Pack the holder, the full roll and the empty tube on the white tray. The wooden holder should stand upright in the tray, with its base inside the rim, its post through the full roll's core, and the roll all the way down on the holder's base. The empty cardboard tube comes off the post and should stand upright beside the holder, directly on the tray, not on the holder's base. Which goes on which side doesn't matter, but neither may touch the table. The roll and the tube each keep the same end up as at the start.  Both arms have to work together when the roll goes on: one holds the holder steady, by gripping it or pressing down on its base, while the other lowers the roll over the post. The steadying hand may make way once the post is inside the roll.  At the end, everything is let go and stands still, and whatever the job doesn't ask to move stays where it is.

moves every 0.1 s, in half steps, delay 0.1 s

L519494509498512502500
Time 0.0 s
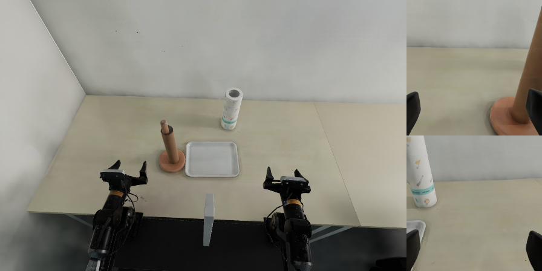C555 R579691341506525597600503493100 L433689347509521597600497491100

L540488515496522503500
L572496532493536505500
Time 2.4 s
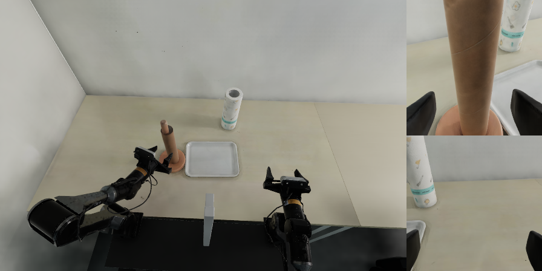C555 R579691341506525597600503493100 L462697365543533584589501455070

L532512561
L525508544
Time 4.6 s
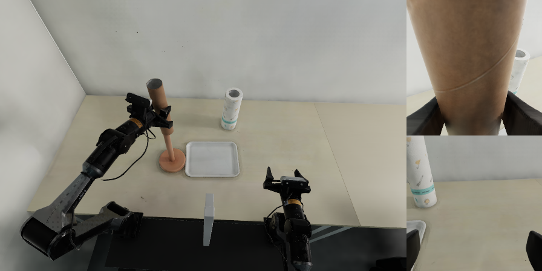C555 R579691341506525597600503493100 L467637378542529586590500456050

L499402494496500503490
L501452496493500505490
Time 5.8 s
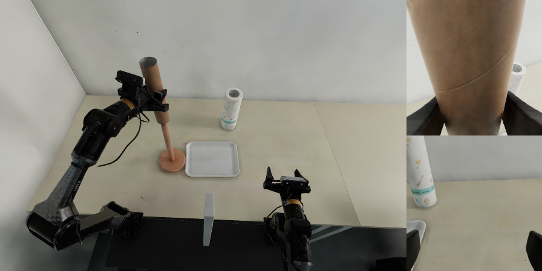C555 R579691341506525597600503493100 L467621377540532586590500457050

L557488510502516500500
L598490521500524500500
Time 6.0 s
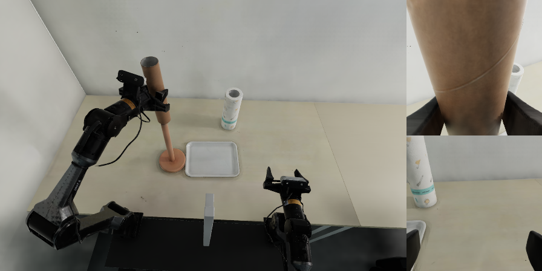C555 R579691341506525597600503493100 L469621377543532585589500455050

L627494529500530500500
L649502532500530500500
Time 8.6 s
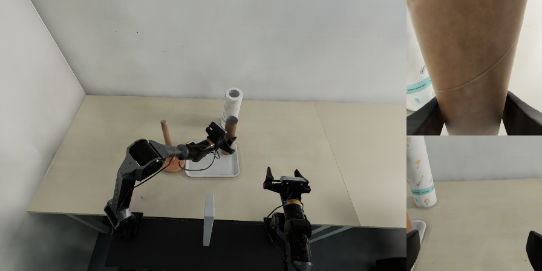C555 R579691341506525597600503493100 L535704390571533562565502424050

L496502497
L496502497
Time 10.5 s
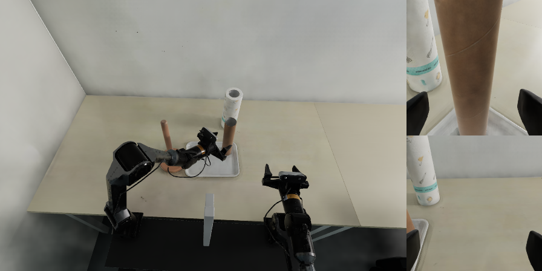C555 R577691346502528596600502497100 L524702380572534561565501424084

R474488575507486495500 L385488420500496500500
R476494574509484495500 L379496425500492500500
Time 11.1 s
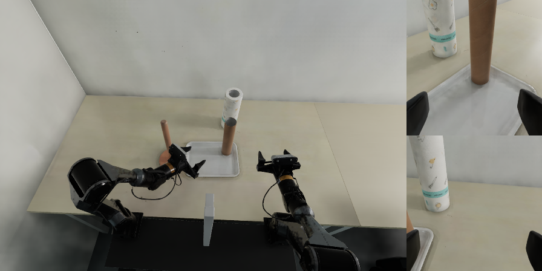C555 R574693362493528596600498508100 L496700361569535564568501426084

R438492637506442503500 L379512470498476502500
R442498646503450504500 L391518484495474505500
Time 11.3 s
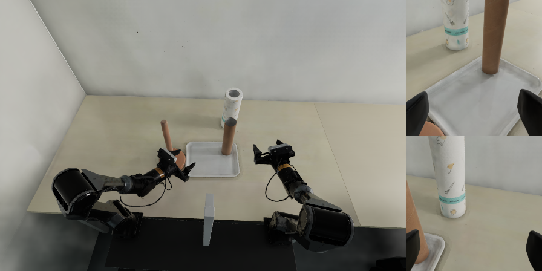C555 R568693375474528592596499528100 L483700357564534569573501432084

R444498648503456504500 L402520495493472505500
R445500640502462502500 L418520509491472505500
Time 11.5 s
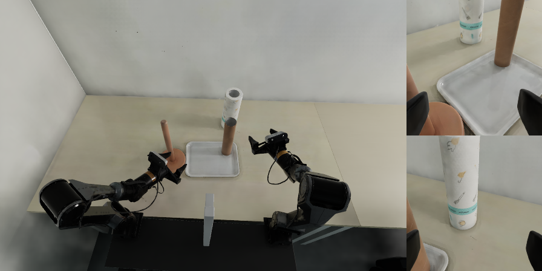C555 R564693388462527588592499540100 L474701356558535573578501437084

R445502630500466502500 L429518519491472505500
R452504603500472502500 L442522529491474505500
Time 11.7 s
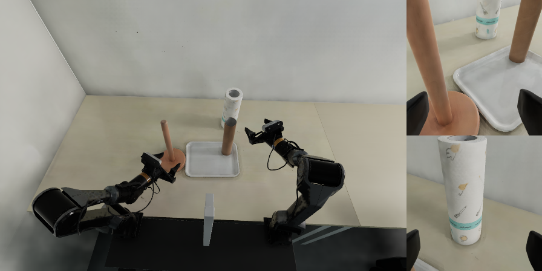C555 R560693400453527584587500549100 L467702357552537577583501444084

R461508582498478502500 L449524536491476505500
R478510547498486500500 L466520526494484503500
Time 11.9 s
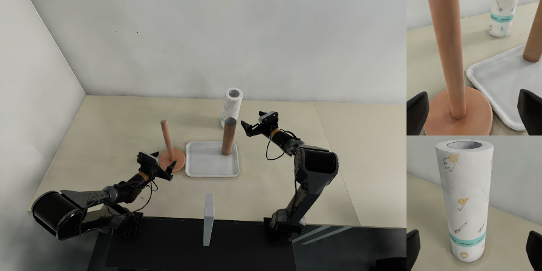C555 R556693409446526580583500555100 L463703360545539580587501451084

R487508521496492499500 L486512514496492501500
R493506505 L499502508
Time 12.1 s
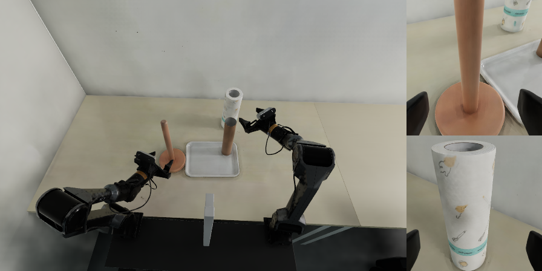C555 R555694413443526578581500558100 L460705361541541581589501455084

R496506501 L501500506
R498506502 L501500506
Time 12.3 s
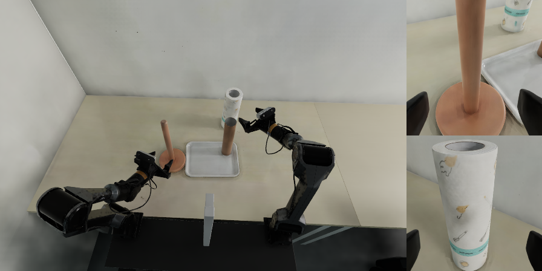C555 R555694413443526578581501559100 L460705361541541581589501455084

R498506502 L501500506
R498504502 L501500506
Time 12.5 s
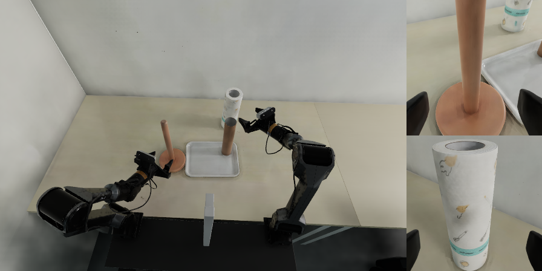C555 R554694413443526578581501559100 L460705361541541581589501455084

hold
hold
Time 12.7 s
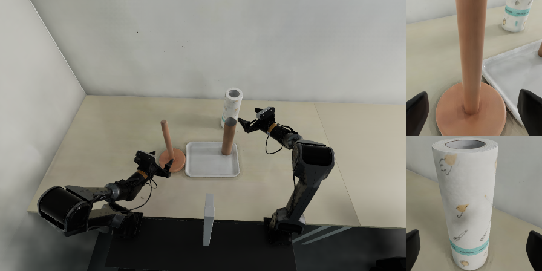C555 R554694413443527577580501559100 L460705362541541581589501455084

hold
hold
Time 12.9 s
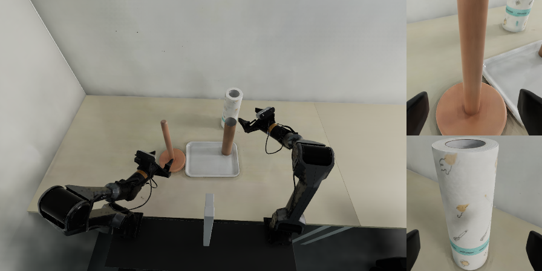C555 R554695413443527577580501559100 L460705362540541582590501455084

hold
R484504518502498500500 L507504511500500500462
R469510534502496500500 L511510522500500500462
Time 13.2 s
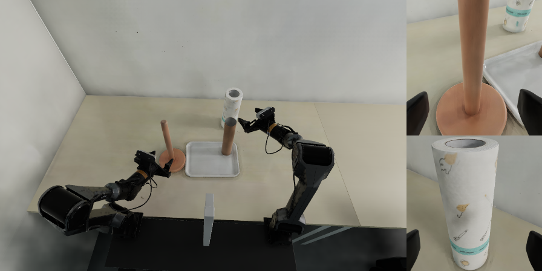C555 R554695414442527577580501560100 L460705362540542582590500455076

R451516554500492500500 L517514537502500500477
R442518569500492500500 L522518545
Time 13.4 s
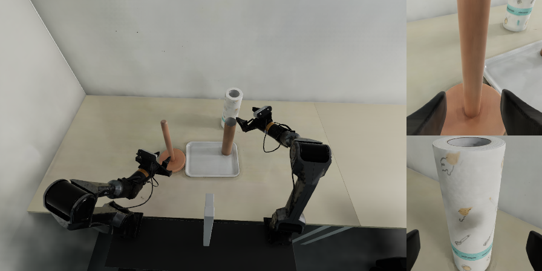C555 R551696417440527576579500562100 L461707364540542581590500456048

R444516569500492502500 L522516545
R447516564500494502500 L521516543
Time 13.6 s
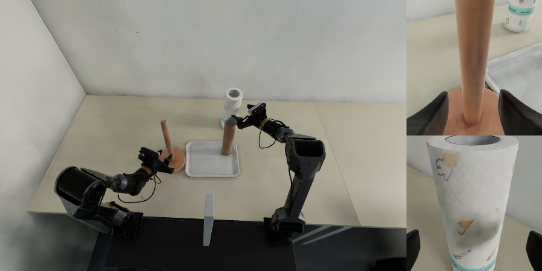C555 R545698423438527574577500564100 L462709368540542581590500456046

R457514553 L517514537
R462512543500496500500 L514512530
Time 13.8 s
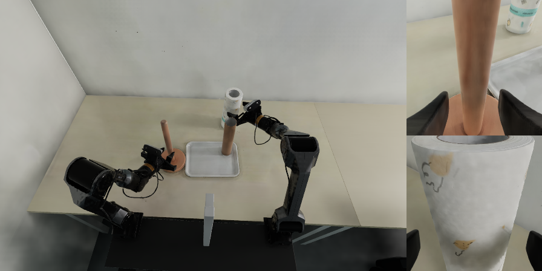C555 R541700428437527573575501566100 L464710372540542582590500456046

R474508531 L511508522
R483504522 L508506515
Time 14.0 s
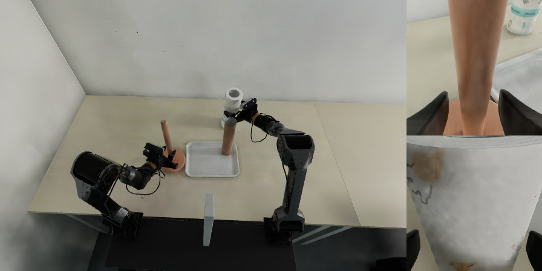C555 R538701432436527572575501567100 L465711375540541582590500456046

R492502511500498500471 L503502506500500502470
R497500506500500500471 L502500502500500502470
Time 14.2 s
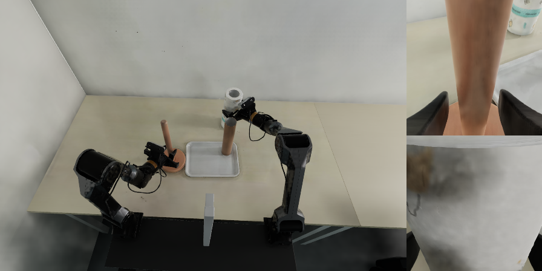C555 R536702433436527571574501567093 L466711376540541582590500456039

R500498502500500500485 L500502500500500502484
R500498500500500500491 L500502498500500502490
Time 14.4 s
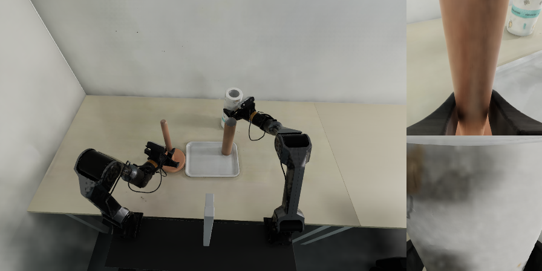C555 R536702434435527571574501567081 L466711376540541582590500455026

R500498500500500500491 L500502498500500502490
R500498500500500500491 L498502500500500502490
R502474500 L498482500
R502450500 L498462500
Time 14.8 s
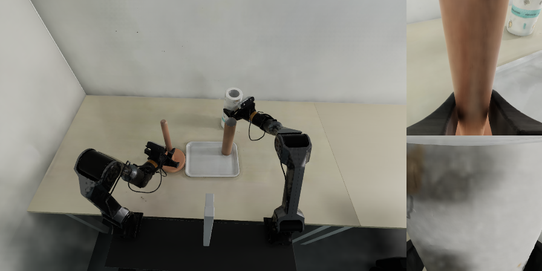C555 R536702434435528571574501567081 L466711376540541582590500455026

R502408500500520502490 L502448498
R502368502504538501490 L510434503
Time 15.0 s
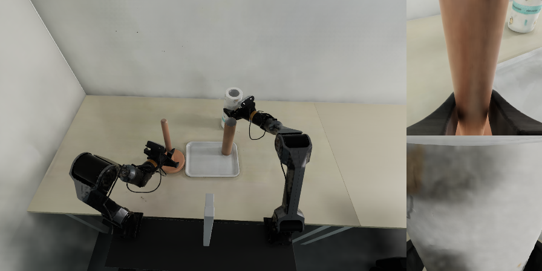C555 R536701434437530571575502566081 L466711375540545580590501456026

R495340491506550503490 L525430507507506495490
R490334481505554505490 L539434509509510495490
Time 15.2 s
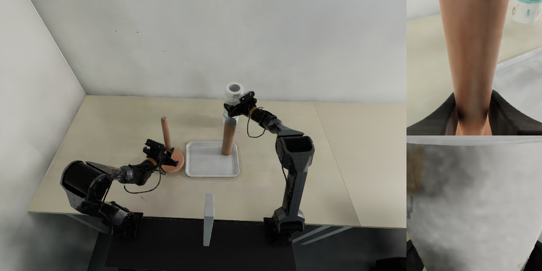C555 R536691434445531578582500557081 L466707375539546580590501456026

R490360470503548504490 L561448508509516495490
R498392471504538503490 L582458507509522495490
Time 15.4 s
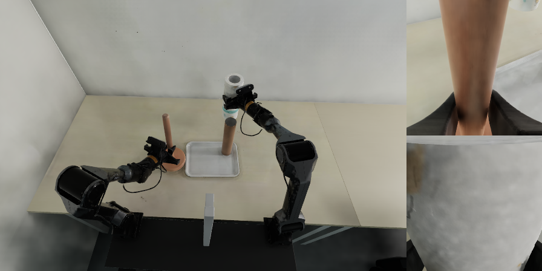C555 R535678433458529586590500544081 L469704375541546579588501453026

R497424475502526500490 L564466506511518495490
R493420473504512501490 L580474508509520495490
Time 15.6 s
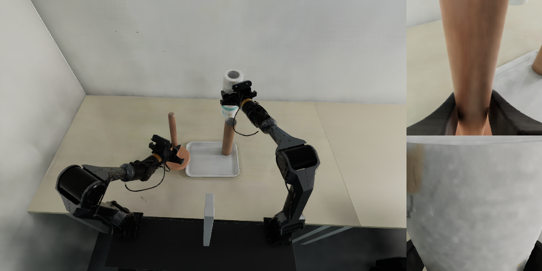C555 R533672431467530589594500535081 L475703375546546576586500449026

R488404468 L604478508507524495490
R479366457508496503490 L620476508507528495490
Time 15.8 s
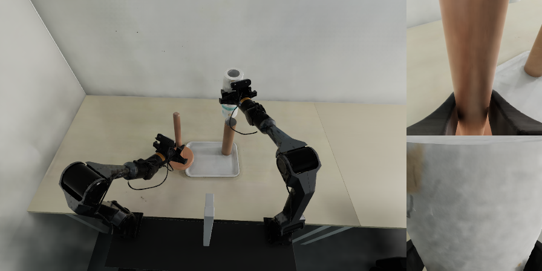C555 R533669429470532590595500531081 L480703376549546574583501444026

R473336448510492501490 L620474508509526495490
R469322441510490501490 L602476507507520495490
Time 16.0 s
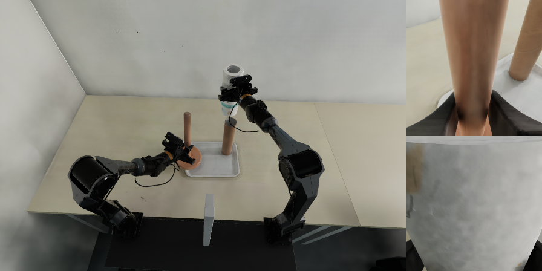C555 R531660427469533589595500532081 L490703376555546570578501438026

R468322437508490501490 L588480506507518495490
R467330431508488503490 L568492507507514495490
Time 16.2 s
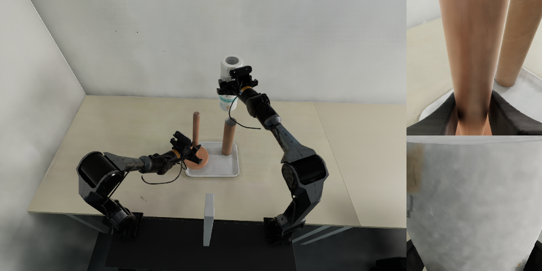C555 R528647423467531589594500535081 L498703376559546566575501433026

R467338427506488503490 L554502505507510493490
R462354418506486503490 L538516503507506493490
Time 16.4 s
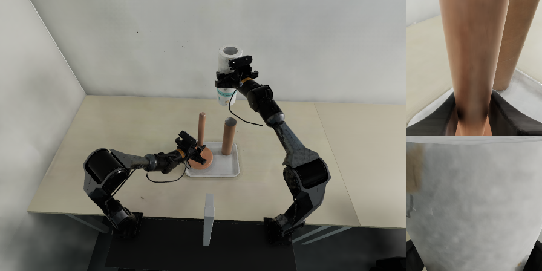C555 R525634418464531588593500538081 L502705376561547564573501431026

R459364412506484501490 L528520504509504491490
R454390405506480501490 L519512507509504491490
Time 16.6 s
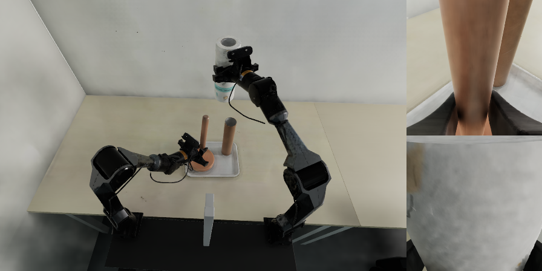C555 R522625414462531587591500540081 L504708376561548563571501430026

R455412401506480503490 L513508506509502491490
R451440397506478503490 L508504501505502495490
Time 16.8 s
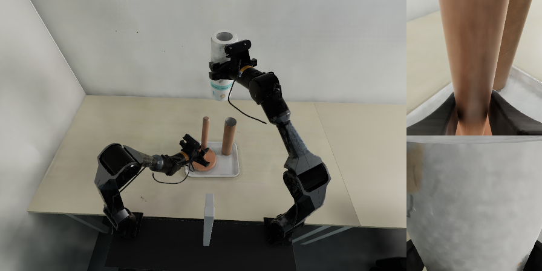C555 R517615406456531585589500546081 L506710377563544564571501430026

R448460392506476503490 L504502499
R448482392506474503490 L501502496
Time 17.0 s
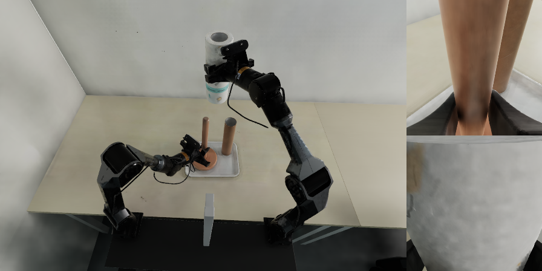C555 R512612397451530581585500552081 L506711378563542565571501430026

R448500392506472503490 L501502496
R459510414506476503490 L501500496
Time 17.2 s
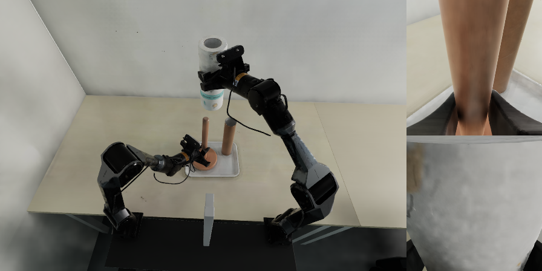C555 R507612388445531577581500558081 L506711378563542565571501430026

R467506431507480505490 L501500496
R481490459509488507490 L501500496
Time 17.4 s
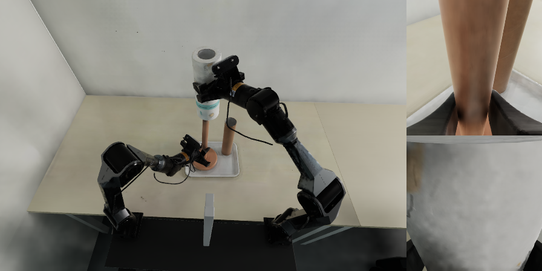C555 R503616381440533573577500564081 L506711378564542565571501430026

R493478477509494507490
R501470490511498508490
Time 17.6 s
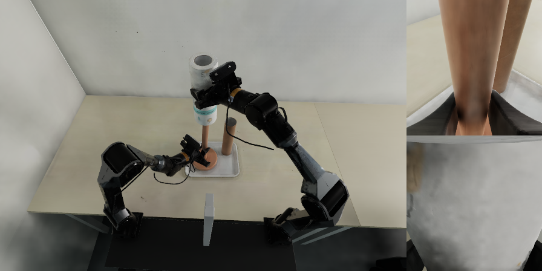C555 R501617378438533571575500566081 L506711378564542564571501429026

R503470492509498507490
R503472492509498507490
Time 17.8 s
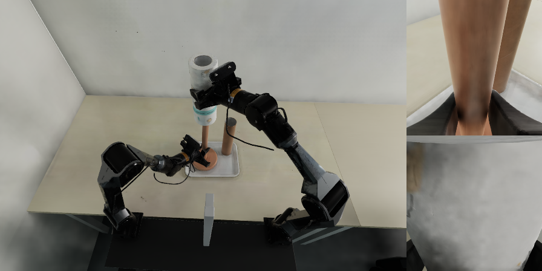C555 R501617378438533571575500566081 L506711377564542564571500429026

R503472492509498507490
R503476494507500505490
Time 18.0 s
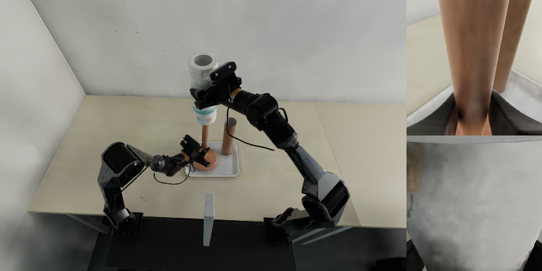C555 R501616378437531571575500566081 L506711377564542564571500429026

R503484496506500503490
R500494498
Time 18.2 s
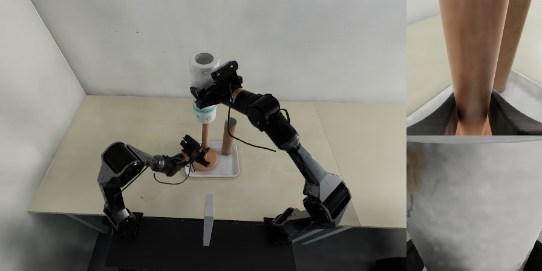C555 R501614377437529572575500566081 L506711377564542564571500429026

hold
hold
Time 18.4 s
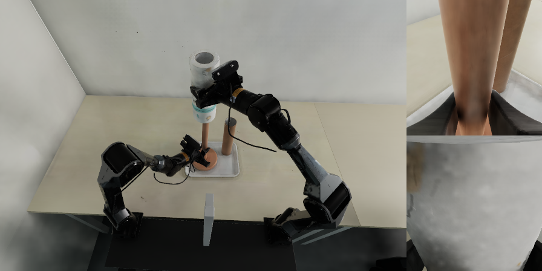C555 R501613377436528572575500566081 L506711377564542564571500429026

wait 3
R506516501
R510530501
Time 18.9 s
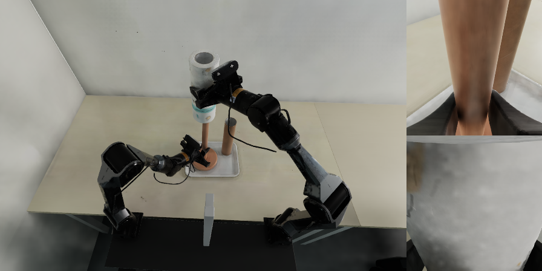C555 R501614377436528572575500567081 L506711377564542564571500429026

R510542503
R506548503
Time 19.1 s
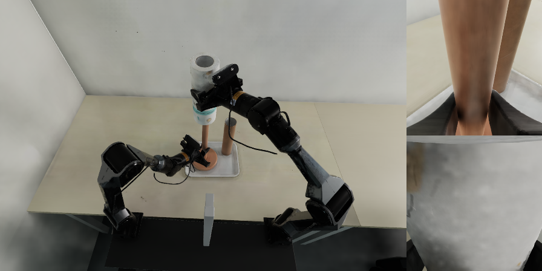C555 R502617376436529571574499567081 L506711377564542564571500429026

R505554505
R503560504
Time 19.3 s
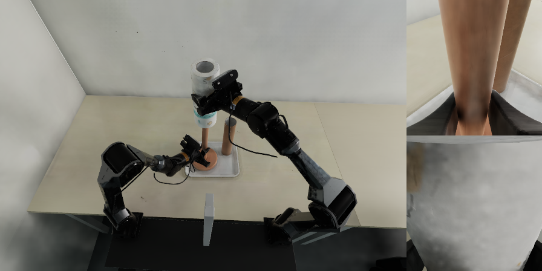C555 R502621376436529571574499567081 L506711377564542564571500429026

R501562506
R501564506
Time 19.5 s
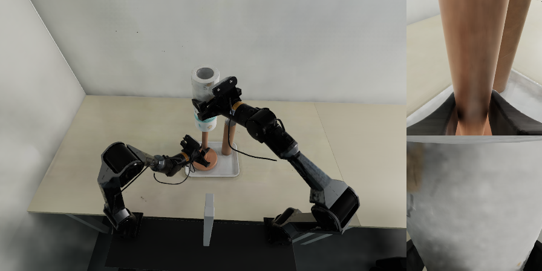C555 R502627376436529571574499567081 L506711377564542564571500429026

R501556504 L500502500500500500534
R501548504 L500502500500500500534
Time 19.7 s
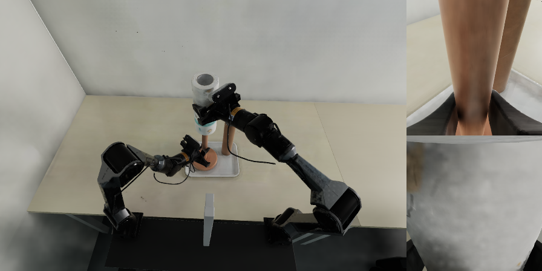C555 R502633377436529571574499567081 L506711377564542564571500429031

R501540504 L480496481500500500523
R500538502 L460490464
